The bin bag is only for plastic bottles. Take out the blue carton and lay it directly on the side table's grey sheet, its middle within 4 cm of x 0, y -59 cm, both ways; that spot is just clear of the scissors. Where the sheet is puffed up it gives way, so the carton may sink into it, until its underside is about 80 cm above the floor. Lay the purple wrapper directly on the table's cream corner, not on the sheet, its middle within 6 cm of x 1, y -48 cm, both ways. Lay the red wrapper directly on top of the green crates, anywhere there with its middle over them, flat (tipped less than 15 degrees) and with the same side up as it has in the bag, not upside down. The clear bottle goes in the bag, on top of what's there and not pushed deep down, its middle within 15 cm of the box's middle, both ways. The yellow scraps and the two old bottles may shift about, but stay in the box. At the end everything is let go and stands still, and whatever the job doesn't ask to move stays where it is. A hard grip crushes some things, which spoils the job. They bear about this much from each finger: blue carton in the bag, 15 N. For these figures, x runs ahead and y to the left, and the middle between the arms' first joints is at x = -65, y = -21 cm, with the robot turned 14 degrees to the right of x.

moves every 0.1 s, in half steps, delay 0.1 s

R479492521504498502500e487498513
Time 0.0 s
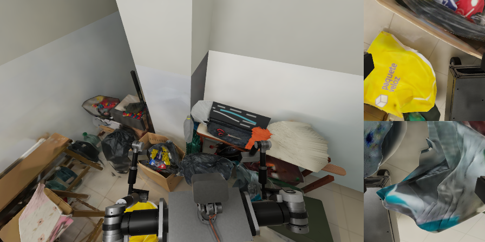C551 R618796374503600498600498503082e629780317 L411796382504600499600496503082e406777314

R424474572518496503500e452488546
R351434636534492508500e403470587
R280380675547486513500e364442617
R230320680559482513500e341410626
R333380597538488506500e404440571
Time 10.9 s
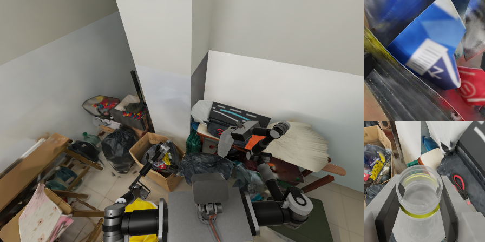C551 R571699395455566560580500561023e610736364 L420836399464593490585537537082e409770327

L492514498
L494510498
L496510498
L496510498
L494510498
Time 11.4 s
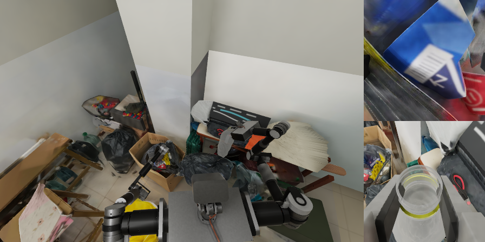C551 R571699395455566560580500561023e610736364 L419839399464593490585537537082e408771326

L494510500
L496508500
L496506498
L496506498
L496506500
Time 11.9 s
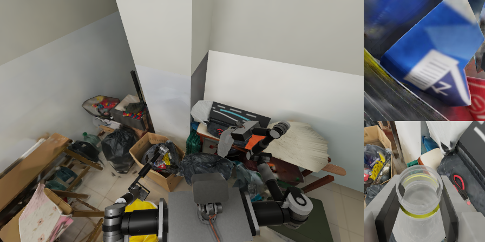C551 R571699395455566560580500561023e610736364 L417841398464593490585537537082e408771325

L498506500
L498506500
L498504500
L498504498
L496504498
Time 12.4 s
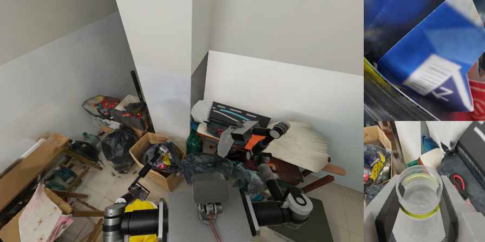C551 R571699395455566560580500561023e610736364 L417842398464593490585537537082e407771325

L496504500
L498504500
L498504500
L498504500
L498506498
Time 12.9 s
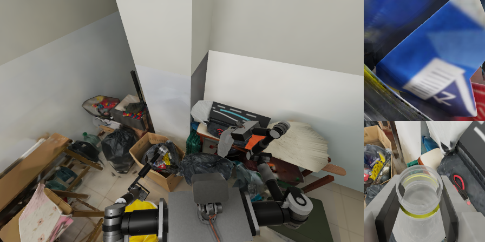C551 R571699395455566560580500561023e610736364 L416843398464593490585537537082e407771325

L498504498
hold
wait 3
L500502500500500500495
L500500500500500500495
L500500500500500500495
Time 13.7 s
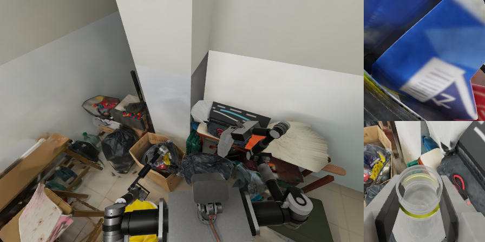C551 R571699395455566560580500561023e610736364 L416844398464593490585537537078e407772324

L500500502500500500495
L500500500500500502495
L500500500500500500495
L500500500500500500495
L500500500500500500508
